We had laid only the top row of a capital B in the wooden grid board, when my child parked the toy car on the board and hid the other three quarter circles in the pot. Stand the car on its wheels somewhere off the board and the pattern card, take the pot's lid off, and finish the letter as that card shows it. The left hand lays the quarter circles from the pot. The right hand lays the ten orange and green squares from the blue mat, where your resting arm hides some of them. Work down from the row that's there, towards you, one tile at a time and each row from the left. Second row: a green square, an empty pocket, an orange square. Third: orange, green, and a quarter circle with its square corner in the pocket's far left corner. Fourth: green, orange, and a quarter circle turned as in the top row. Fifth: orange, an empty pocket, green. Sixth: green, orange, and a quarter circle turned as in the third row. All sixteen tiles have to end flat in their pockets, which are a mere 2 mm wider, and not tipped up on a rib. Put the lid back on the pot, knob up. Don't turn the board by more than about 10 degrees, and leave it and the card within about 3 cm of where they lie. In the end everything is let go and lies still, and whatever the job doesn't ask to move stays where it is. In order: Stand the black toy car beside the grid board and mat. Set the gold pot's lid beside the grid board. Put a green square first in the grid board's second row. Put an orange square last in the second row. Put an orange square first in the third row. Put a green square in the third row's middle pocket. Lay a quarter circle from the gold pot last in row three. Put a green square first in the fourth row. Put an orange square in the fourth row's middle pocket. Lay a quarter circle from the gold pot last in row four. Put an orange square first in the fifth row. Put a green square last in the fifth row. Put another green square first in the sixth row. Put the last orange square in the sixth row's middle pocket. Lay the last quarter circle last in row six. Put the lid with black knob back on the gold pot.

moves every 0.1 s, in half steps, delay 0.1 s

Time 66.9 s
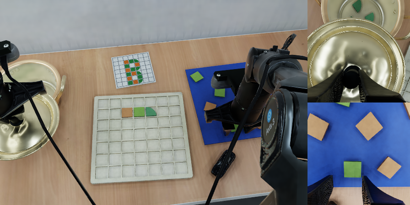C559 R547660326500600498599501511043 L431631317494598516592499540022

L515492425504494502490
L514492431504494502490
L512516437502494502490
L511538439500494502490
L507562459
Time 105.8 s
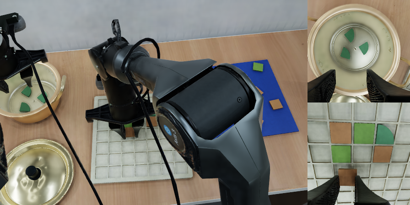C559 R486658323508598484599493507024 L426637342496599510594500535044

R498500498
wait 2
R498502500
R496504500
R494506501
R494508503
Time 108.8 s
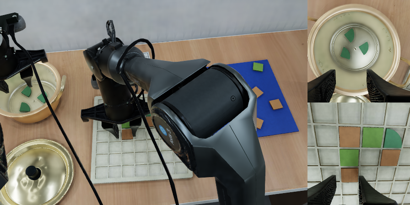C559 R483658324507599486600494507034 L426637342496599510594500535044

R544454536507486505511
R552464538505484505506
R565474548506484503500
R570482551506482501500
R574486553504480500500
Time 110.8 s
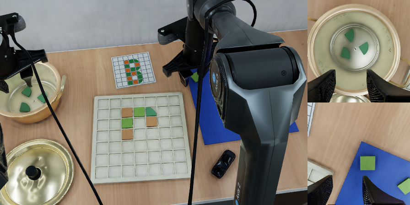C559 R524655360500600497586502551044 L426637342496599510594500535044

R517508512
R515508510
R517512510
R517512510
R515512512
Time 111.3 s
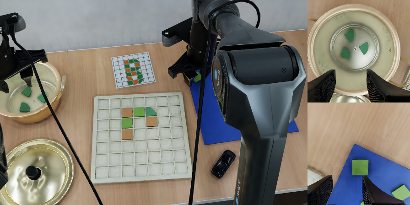C559 R526659362500600498585502553044 L426637342496599510594500535044

R515510512
R511506509
R509502507
R507498505
R508498503
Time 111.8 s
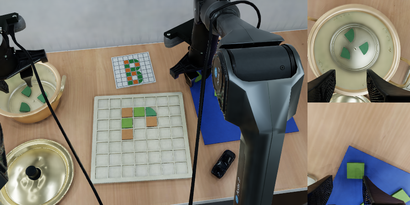C559 R527660363500600498585502553044 L426637342496599510594500535044

R508498503
R508498503
R508498503
R508498503
R508498503
R508498503
R508498503
R508498503
R504498502
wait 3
R502502504
R503508508
R503510512500498500500
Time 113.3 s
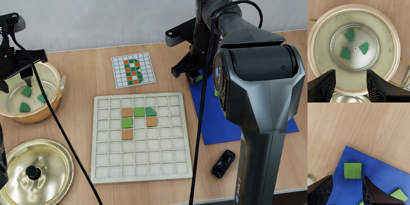C559 R528660364499600499585501553044 L426637342496599510594500535044

R503512510
R503512510
R501508506
R502504502
hold
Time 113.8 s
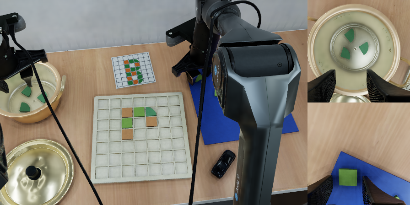C559 R528662365499600498584501554044 L426637342496599510594500535044

hold
hold
R500500500500500500473
R500500500500500500473
R500500500500500500486
R500500500500500500494
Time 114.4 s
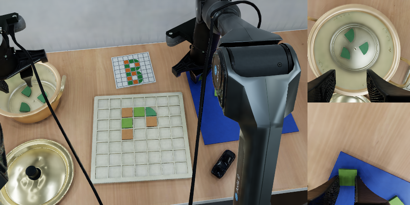C559 R528662365499600498584501554024 L426637342496599510594500535044

R500500500500500500494
R500500500500500500494
R500500500500500500504
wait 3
R500490502502500498500
R500482504504500498500
R500464504
R500448504
R482450480502506500500
R464462447498512502500
R454476432494516501500
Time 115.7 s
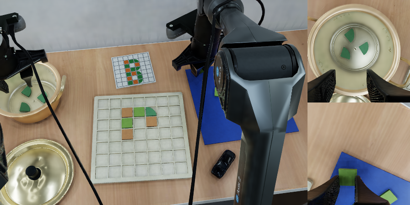C559 R527655365499600502586500551024 L426637342496599510594500535044

R445490423492516503500
R443496421492516503500
R441498420494518503500
R439498422496518503500
R439498422496518503500
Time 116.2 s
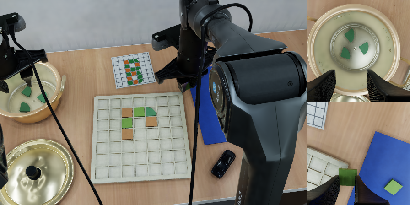C559 R518653351499600497590502543024 L426637342496599510594500535044

R441500422496518503500
R460500447498514504500
R460500447496514503500
R455500438496516503500
R449500425494518501500
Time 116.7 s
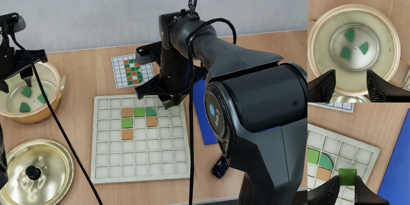C559 R508653338497600496594504533024 L426637342496599510594500535044

R441500420494518503500
R443500421494520503500
R445502421494520503500
R445502419494520501500
R447502421494518501500
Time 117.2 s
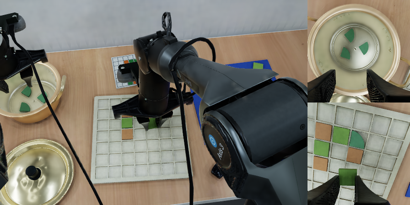C559 R497653325496600493597505523024 L426637342496599510594500535044

R450502428494518501500
R465500443496514502500
R485510476496514502500
R498516502494514501500
R506520515494514501500
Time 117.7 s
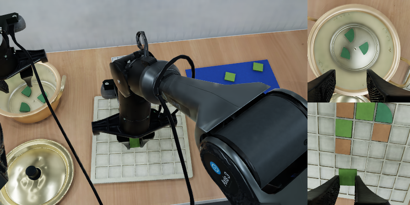C559 R489653315494599491599507513024 L426637342496599510594500535044

R508520517494514499500
R503512512496510500500
R501510510498506502500
R501510510
R501512512
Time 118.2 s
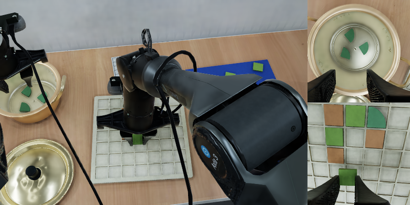C559 R491656318494599489600507507024 L426637342496599510594500535044

R501510510
R499510510
R499510508
R499508506
R498504502
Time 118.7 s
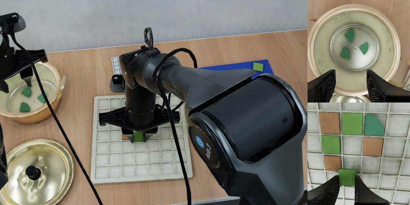C559 R491658321494599489600507507024 L426637342496599510594500535044

hold
hold
hold
hold
hold
hold
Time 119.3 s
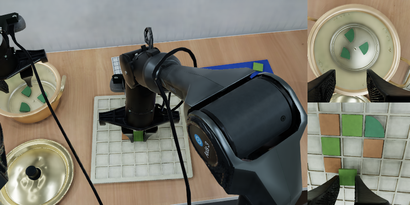C559 R491658321493599489600507506024 L426637342496599510594500535044

hold
R502502502
R503506506
R505508511
R507508513
R505506513
R505506513
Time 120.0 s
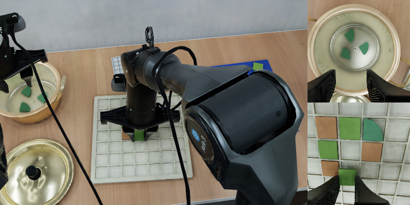C559 R491660322494599488600507506024 L426637342496599510594500535044

R505506513
R505504511
R503502508
R502502504
hold
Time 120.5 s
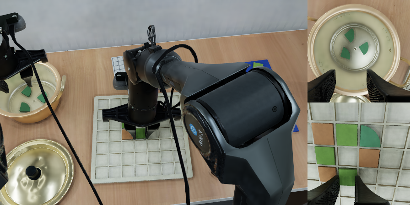C559 R492661324493599488600507506024 L426637342496599510594500535044

hold
hold
R502500502500500500514
R502500500500500500510
hold
hold
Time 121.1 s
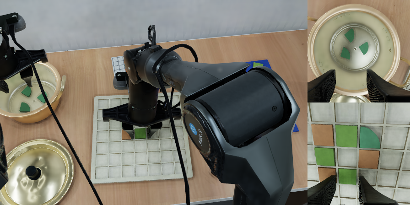C559 R492661324493599489600507506034 L426637342496599510594500535044

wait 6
R498490504504500500500
R495480505508500503500
R495464505506500503500
R498450504
R520448519504504498511
R547450530502508496511
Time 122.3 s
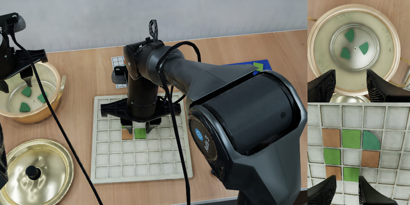C559 R491655326491599492599510506039 L426637342496599510594500535044

R553460531500510496506
R562474536501510494500
R568484540501508494500
R571488543503508492500
R575494545501508492500 L493506511498490498489
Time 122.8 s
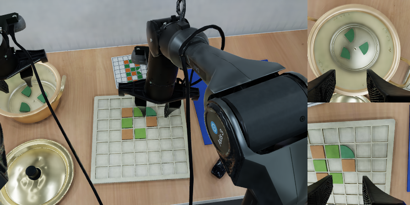C559 R503650335491599494600508497044 L426637342496599510594500535044

R575498545501508492500 L487514523498480498489
R573500543499508494500 L484520528498472498494
R575500543499508494500 L485528526496468498500
R575500543499508494500 L483528526496468498500
R573500543501508492500 L483528526496470498500
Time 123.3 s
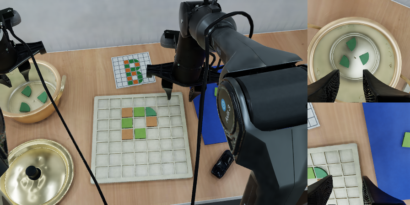C559 R518650345493600496599506489044 L423639349495599510587499549034

R575500543501508492500 L485530522496470498500
R575500543499508492500 L485534520496468498500
R574500541499508494500 L486534516494468497500
R576502541501508494500 L491540511494468497500
R576506539501508494500 L494544503492468497500
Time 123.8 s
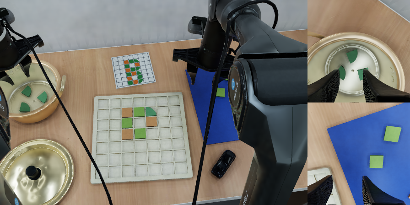C559 R531650354496600498598504482044 L420645353495600508577499564034

R572506537501508494500 L496544500492470497500
R549504524499504494500 L498532502494480499500
R537514514499506494500 L498534504498490500500
R529522510498506496500 L495536507
R529528512498508496500 L495540505
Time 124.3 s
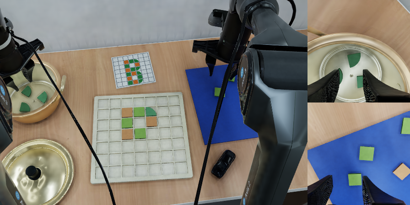C559 R542653361497600499597502476044 L420651354495600505567500574034

R529524514498506496500 L496542500
R521514513500504496500 L498532496
R517510510 L498526496
R515508510 L497524496
R517510510 L497524494
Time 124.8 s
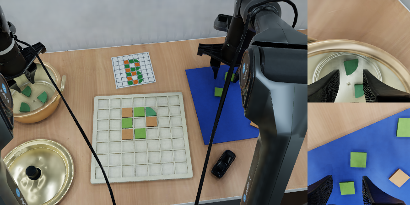C559 R545657362498600498596502473044 L419655355495600506567499574034

R517512510 L497526494
R517512510 L497524494
R515512512 L497524494
R513506510 L497520492
R509502507 L497516492
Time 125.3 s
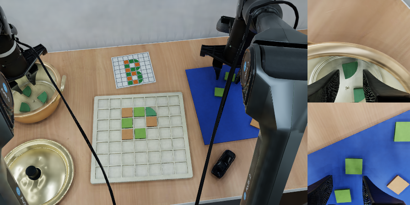C559 R547660363498600498596502472044 L419658356495600506567499574034

R507500505 L497514492
R508498503 L497514492
R508498503 L497514492
R508498503 L497514492
R506498503 L497512494
R506498503 L498506496
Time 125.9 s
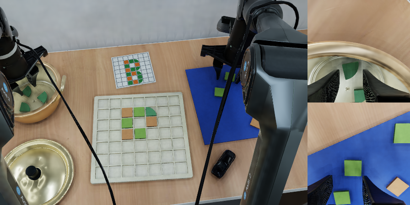C559 R547660363498600498596502472044 L419659355495600504567500574034

R506498503
R506498503
R506498503
R506498503
R504498502
hold
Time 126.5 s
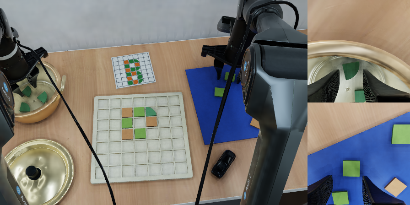C559 R548660364499600498596501473044 L419659355495600504567500575034

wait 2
L498506500
L496512502500498500500
L496514503
L496514503
L493512505
L496508503
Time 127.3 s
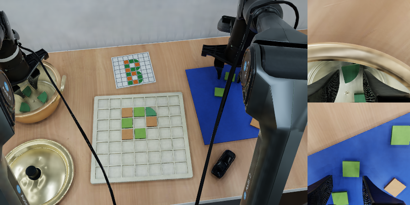C559 R548659364499600498596500473044 L419662355495600503566501575034

L496502503
L498498504
L498498504
L498498504
L498498504
L498498504
L498498504
L498498504
L498498504
L498498504
L498498504
L498498504
L498498504500500502484
L498498504500500502484
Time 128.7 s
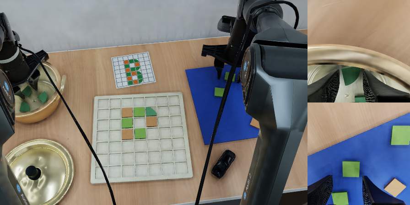C559 R548659364499600498596500473044 L419662355495600503566501575030

L498498502500500500492
L500498500500500500495
L502498500500500500495
L502498500500500500495
L502498500500500500505
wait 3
L500490502502500500500
L498478504504500500500
L498462504
L500446504
L500410504508500503500
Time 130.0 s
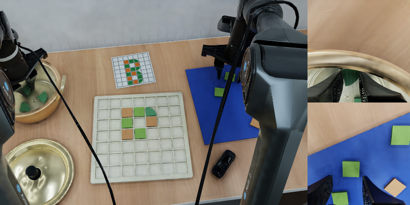C559 R548659364499600498596500473044 L418659357494600505566500575023

L502382500512500503500
L526376489513512506500
L551382476513526508500
L573420464505532507500
L586454458498532504500
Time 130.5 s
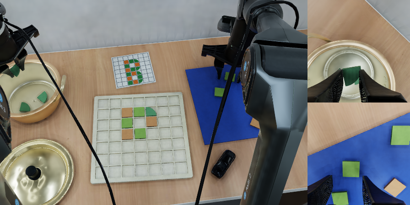C559 R548659364499600498596500473044 L422637354490598515571497570023

L584478456492530503500
L584488454492528501500
L584492454492528501500
L582494455492528501500
L582496455492528501500
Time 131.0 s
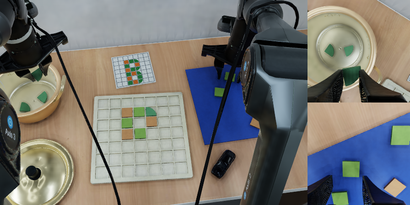C559 R548659364499600498596500473044 L438634347491599513581500558023

L582498453492528501500
L582500453492528501500
L582504452492528501500
L580508451490528501500
L578510451490528501500
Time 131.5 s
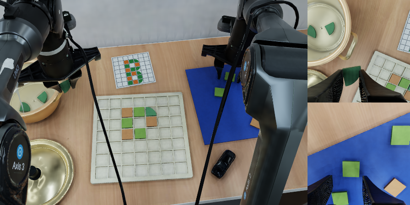C559 R548659364499600498596500473044 L454634340493599510591502542023

L576514451490528501500
L576518451488528501500
L574520451488526501500
L574528453486526500500
L572534452484526500500
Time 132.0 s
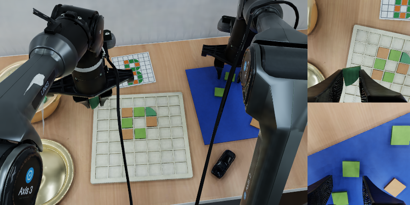C559 R548659364499600498596500473044 L471638331493600504597505522023

L570536452482524500500
L569550460482524500500
L566560468484524500500
L561560475486524500500
L544544483490518499500
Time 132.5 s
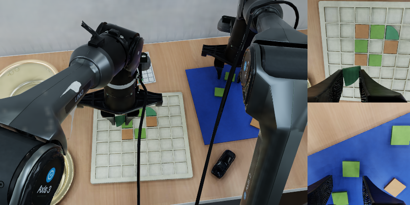C559 R548659364499600498596500473044 L483646325492600496599508507023

L539536491492518499500
L537530494492520497500
L536528498492522497500
L534522502494520497500
L526514501498514496500
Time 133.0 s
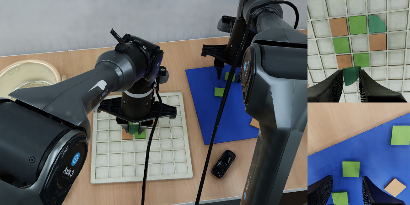C559 R548659364499600498596500473044 L490653324491599492599508494023

L522512501498508496500
L522510501
L522514501
L522512501
L522512503
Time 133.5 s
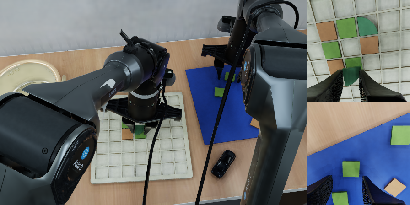C559 R548659364499600498596500473044 L492655325492599492599507491023

L522512503
L518508500
L514504498
L512502497
L512502497
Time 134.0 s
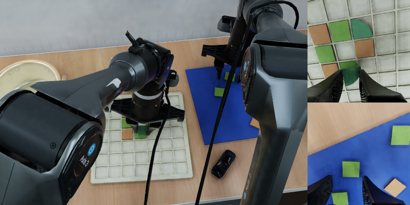C559 R548659364499600498596500473044 L493657325492599492599507490023

L512502497
L510502497
L510502497
L508500499
L508500499
L506502499
L506502499
L506502497
L506500499
L506500499
L506500497
L506500497
L506502497
L504502497
L512504497
L521508496
L523510497498502500500
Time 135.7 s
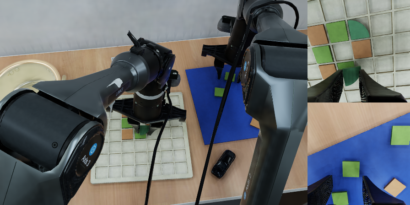C559 R548659364499600498596500473044 L495657325492599492599507490023

L520510498
L516508502
L512508501
L512508501
L510508501
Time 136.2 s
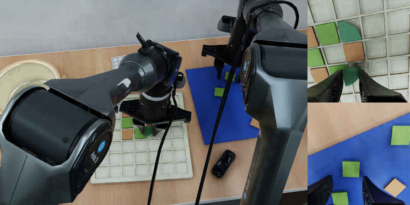C559 R548659364499600498596500473044 L497659326492599492599507489023

L512508501
L510506501
L510506501
L508504501
L508502501
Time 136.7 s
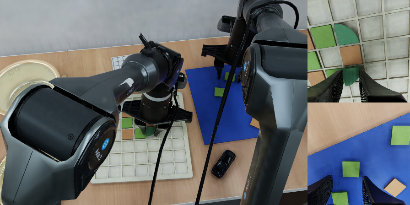C559 R548659364499600498596500473044 L498660326492599491599507489023

L508500499
L506500499
L506500499
L506500499
L506500499
L506500499
L504500498
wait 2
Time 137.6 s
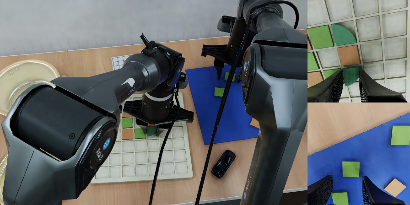C559 R548659364499600498596500473044 L499660326492599492599507489023

hold
L500502500
L500504498
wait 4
L500502498500500500514
L500502498500500500509
hold
L498502498
L496502498
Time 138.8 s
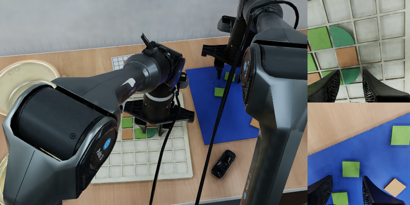C559 R548659364499600498596500473044 L499660327493599492599506489033

L496502498
L496502498
L498500498
L496500498
L496502498
L496502498
L496500498
L496500498
L496502498
L496502498
L496500498
L498502496
L496502498
L496500498
R502506502 L498500498
R505510505 L498500498
R507514509 L496502498
R505512507 L496502498
R505512507 L496500498
R505512505 L496500498
R505508505 L496500498
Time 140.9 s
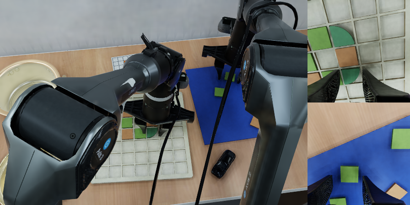C559 R549662365499600498596500473044 L499660327493599492599506489033

R504506502 L496502498
L498502498
L498500498
hold
hold
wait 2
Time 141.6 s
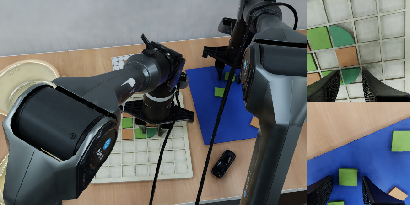C559 R549663365499600498596500473044 L499660327493599492599506489033

hold
hold
R500500500500502498473
R500500500500502500473
R500500500500502500486
R500500500500500500494
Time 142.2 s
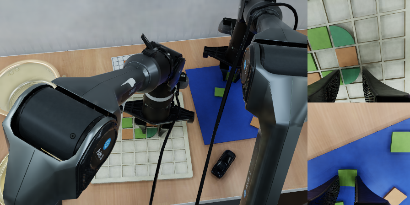C559 R549663365499600498596500473024 L499660327493599492599506489033

R498500500500502500494
R498500500500502500494
R498500500500502500504
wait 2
R500498500
L500490502502500498500
R500500498 L502480504506500497500
R500490502502500500500 L503464504
R500480504504500498500 L503448506
R500468504 L487432510506492497510
R500458502 L472418517509484495510
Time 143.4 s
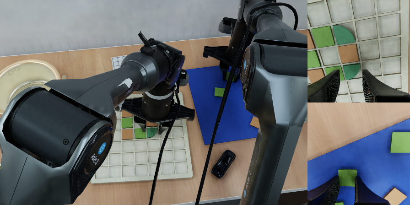C559 R549662366499600499596500473024 L499656327494600494599506489035

R500452500 L463414520513480495505
R480458479500498500500 L447428526513476495500
R462466461496494500500 L434442528513476495500
R450472448494492497500 L423450533513478495500
R455484452492494499500 L443462525510484497500
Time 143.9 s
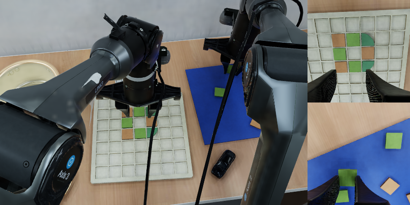C559 R548655365500600502597500474024 L490644331497600500600503504042

R454492448492494499500 L441466523508486499500
R447494441492492499500 L433466524508486499500
R441494435492492497500 L422462527510484499500
R454496450494494497500 L439466523510488499500
R453496454496494498500 L437468523510488499500
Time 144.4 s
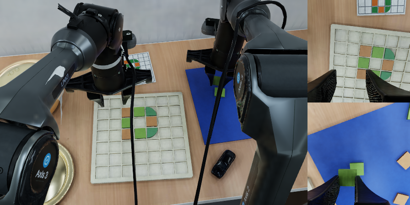C559 R537653354501600497598498480024 L476640335499600504598501518042

R450498450496492498500 L429468524510486499500
R445496441494492497500 L418466526512482499500
R455498452496492500500 L435470522510486501500
R455498452496494500500 L435474520510488501500
R450498446496492500500 L427476519508486501500
